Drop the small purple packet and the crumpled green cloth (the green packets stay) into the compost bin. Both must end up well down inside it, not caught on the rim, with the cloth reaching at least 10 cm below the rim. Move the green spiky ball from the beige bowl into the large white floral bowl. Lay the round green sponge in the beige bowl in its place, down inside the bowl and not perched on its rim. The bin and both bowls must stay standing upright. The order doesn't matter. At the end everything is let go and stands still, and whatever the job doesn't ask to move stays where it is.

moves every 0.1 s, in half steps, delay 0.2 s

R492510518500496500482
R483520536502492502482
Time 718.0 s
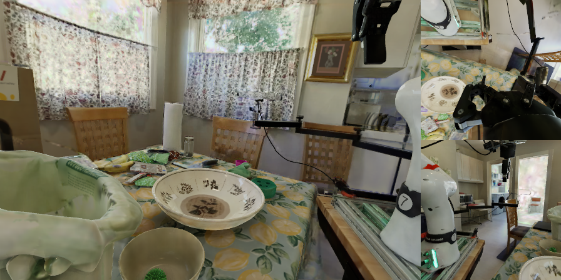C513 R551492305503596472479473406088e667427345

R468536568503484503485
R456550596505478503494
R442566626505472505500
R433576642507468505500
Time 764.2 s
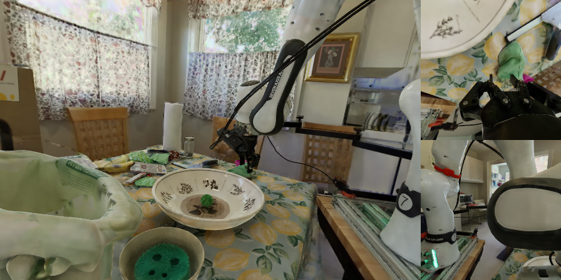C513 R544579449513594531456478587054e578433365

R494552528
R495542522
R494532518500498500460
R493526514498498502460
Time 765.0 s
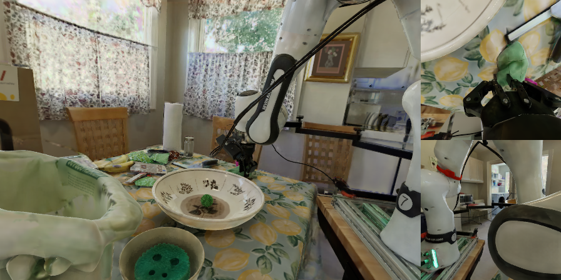C513 R543585453512594531456477587024e573438368

R501516504500498498479
R500512502500498498479
R502508502500500498479
R502506502
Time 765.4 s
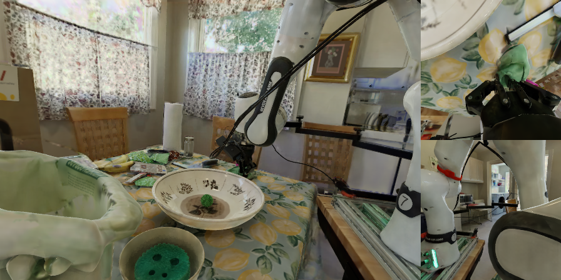C513 R543587453512594531455478586022e572439369

R502506500
R502506500
R502504500
R502504500
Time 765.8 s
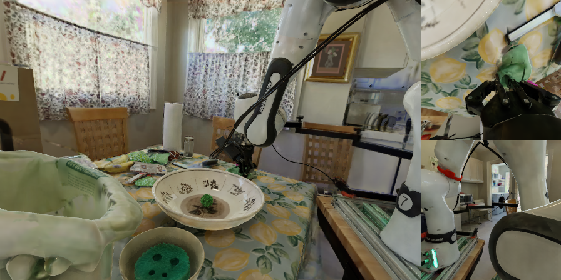C513 R543587454512594531455478586021e572439369

R502504500
R502504500
R502504500
R502504500
R502504500
R502504500
R502504500
R502504500
R502504500
R502504500
R502504500
R502504500
R503482497
R505460493
R505420487
R505380476
R498340453498494498490
R494314426496490499490
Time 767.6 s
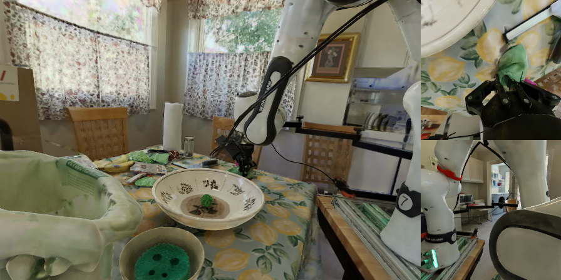C513 R543583455513594532455477586021e575436367

R486314390492484500490
R482324365486480501490
R473348342482472502490
R470364335482468502490
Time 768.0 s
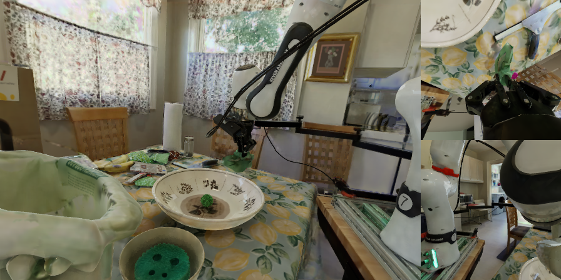C513 R538557450513592536445477581021e591425360

R463380330482462502490
R456392327484458500490
R450402329485454497490
R448412331487450495490
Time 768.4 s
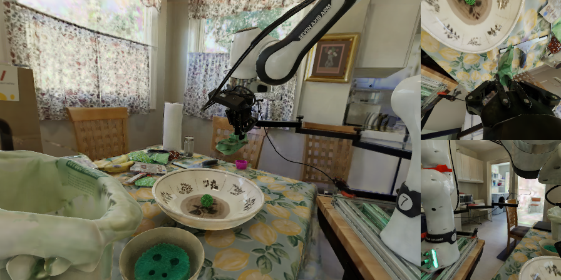C513 R529538429508595531431482571021e614418360

R446420338488446492490
R442424341488446492490
R437428344488446490490
R433430347488446490490
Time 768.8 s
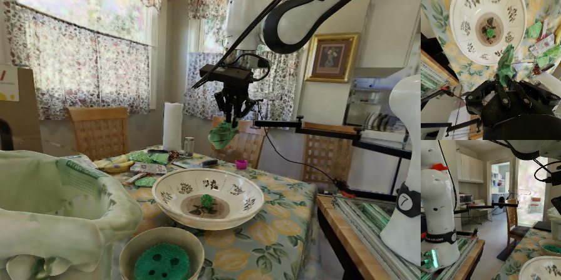C513 R517526405501596528415486550021e624417361

R432432349487446488490
R431434353489444488490
R426434359491444488490
R422436361493444487490
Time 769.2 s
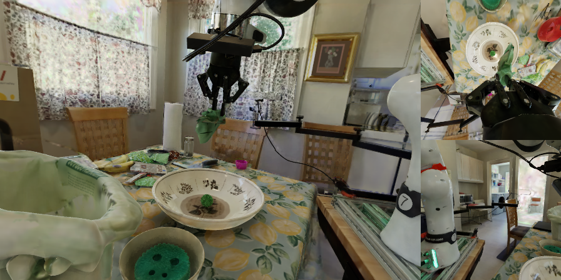C513 R505515381496598522403491524021e622417359

R419434364493446485490
R415432365493446485490
R412426370495446485490
R411422374495446487490
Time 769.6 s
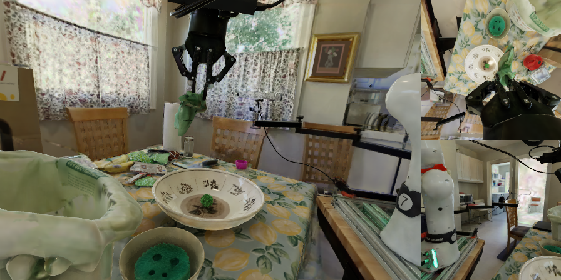C513 R492506359494599515400494495021e615417354

R407416377497446486490
R406412379497448486490
R402410382497446488490
R399410385497446488490
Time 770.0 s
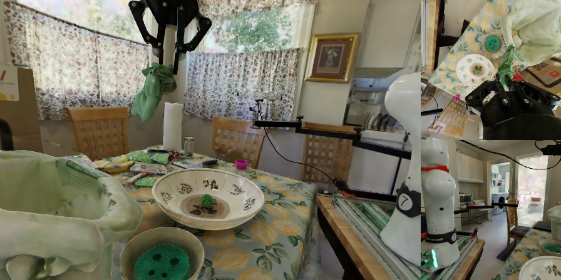C513 R478495338494599508406497467021e602419344

R401426393497448488490
R401442405500450490490
R410480426500458492490
R422508443502464491490
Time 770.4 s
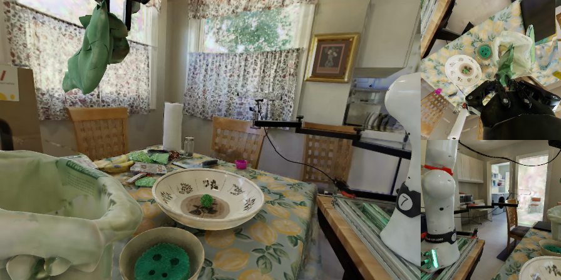C513 R465484319496600502419498441021e587426334

R438552460503470493490
R453582472503474495490
R469614482503482495490
R479632488502486498490
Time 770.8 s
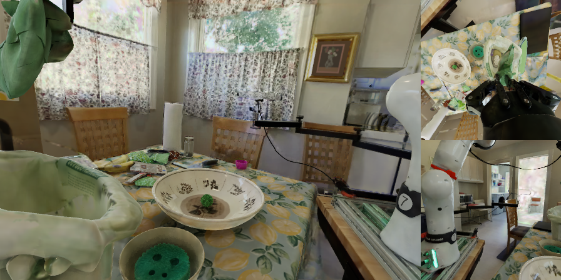C513 R454493311499600500432500427021e574436328

R493628495500492500490
R504620501
R513586503
R517558504
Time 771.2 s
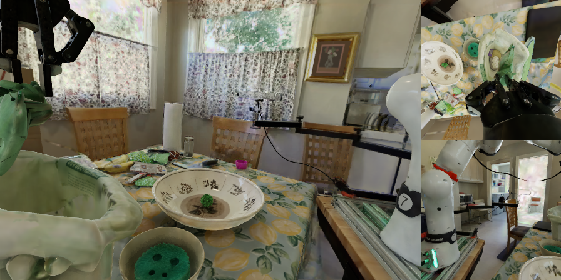C513 R450516309501600500437501423021e569442326

R517520502
R517496502
R515482501500502502540
R515476501500502502540
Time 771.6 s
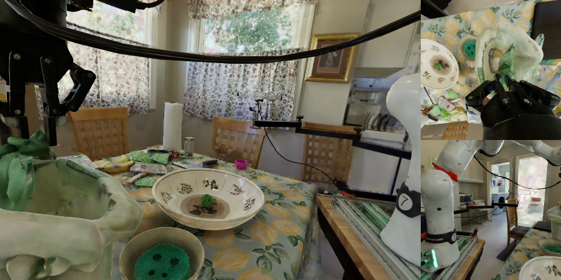C513 R450526309501600500437501422021e568442326

R515476501500502502540
R515476501500502502536
R516478500500502500528
R515482501502502500519
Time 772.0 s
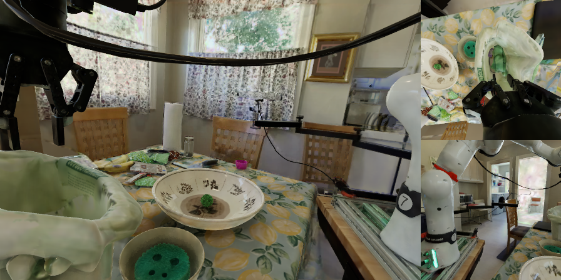C513 R450525309500600500437500422047e568442326

R512490499502500500511
R508498500
R505504503
R499504506
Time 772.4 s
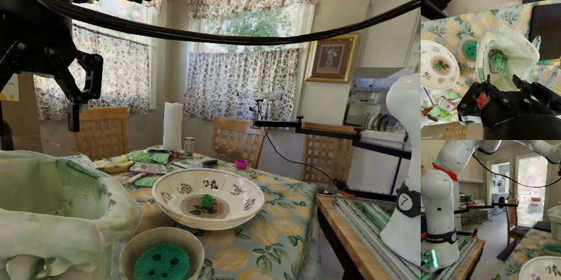C513 R452522308500600498437499422066e570440326

R496502509
R495500507
R495500503
R496500501
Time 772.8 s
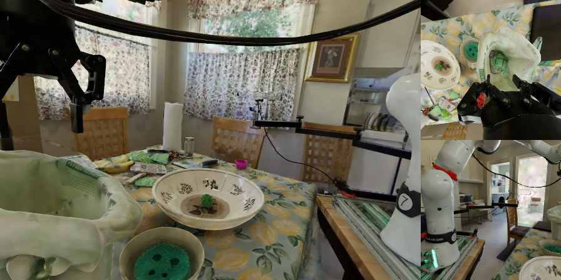C513 R452523309500600500437500422066e571440326

R496500499
R496502499
R496502499
R496502499
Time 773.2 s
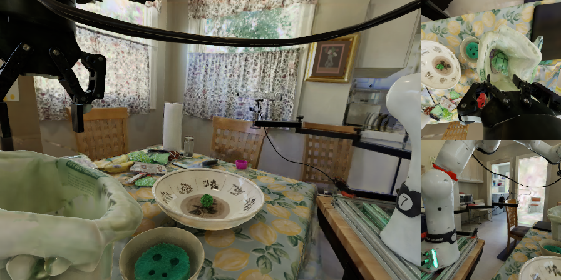C513 R452523309500600500437500423066e571440326

R496502501
R496502499
R496502501
R496500499
R496500499
R496500499
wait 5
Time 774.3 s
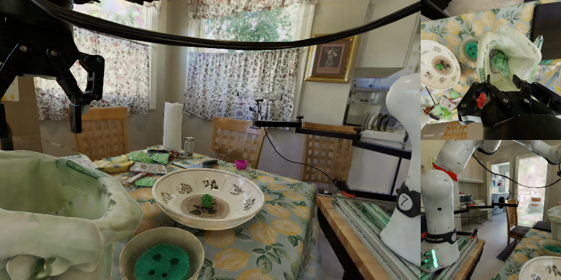C513 R452523309500600500437500422066e570440326

hold
R500480502
R500462502
R502432502
R506408501
R508396500
R511390502
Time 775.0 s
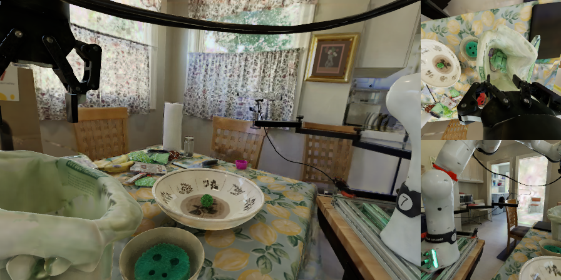C513 R451517309499600501437500422066e570440326

R509406504
R509424504
R507454505
R507478505
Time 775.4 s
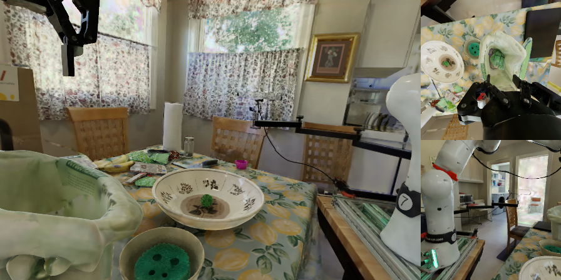C513 R451502308499600501437500423066e570440327

R507492503
R507498503
R507500503
R505500503
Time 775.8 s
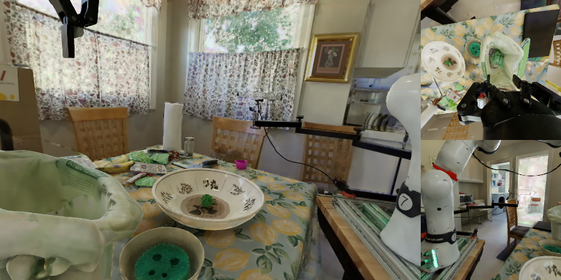C513 R451499309499600501437500423066e570440327

R504498501
hold
hold
hold
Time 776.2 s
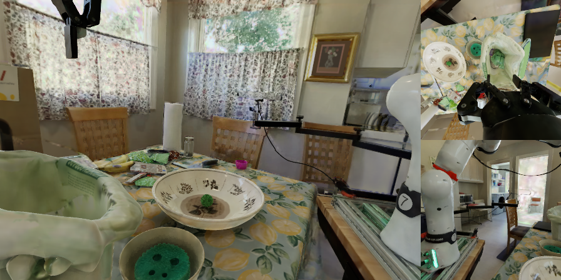C513 R452499309500600501436501423066e570440328

hold
hold
hold
hold
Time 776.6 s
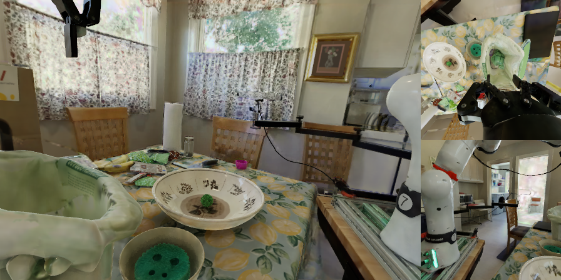C513 R452499309500600500437500423066e570440328

hold
hold
hold
hold
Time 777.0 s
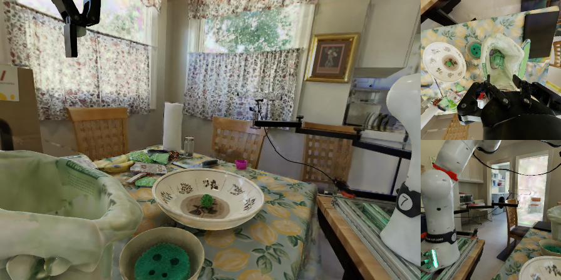C513 R452499309500600500437500423066e570440328

hold
hold
hold
hold
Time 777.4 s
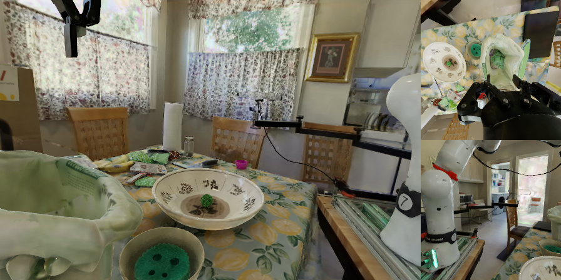C513 R452499309500600500437500423066e570440328

hold
hold
hold
hold
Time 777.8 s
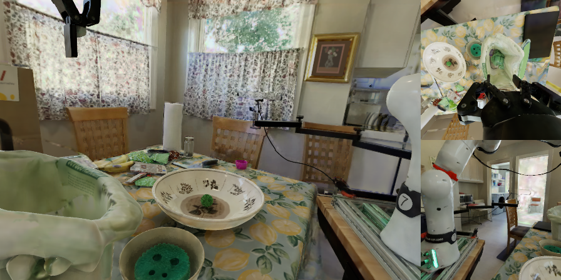C513 R452499309500600500437500423066e570440328

done
